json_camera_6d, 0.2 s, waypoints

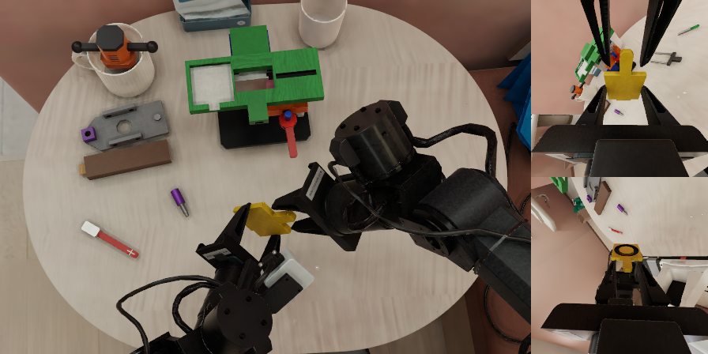R 33 47 689, -66 16 74, 64 63 43, 31. L -8 63 726, 29 -72 62, 64 63 43, 55. Camera 910, 0 -26 -97
{"right": {"position": [0.033, 0.047, 0.689], "rotation": [0.400, -0.756, 0.517, 0.640, 0.635, 0.433], "gripper": 0.031}, "left": {"position": [-0.008, 0.063, 0.726], "rotation": [0.709, -0.275, -0.649, 0.642, 0.632, 0.434], "gripper": 0.055}}

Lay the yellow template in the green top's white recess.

{"right": {"position": [0.030, 0.048, 0.692], "rotation": [0.399, -0.756, 0.518, 0.642, 0.634, 0.431], "gripper": 0.026}, "left": {"position": [-0.007, 0.062, 0.727], "rotation": [0.705, -0.283, -0.650, 0.646, 0.635, 0.425], "gripper": 0.015}}
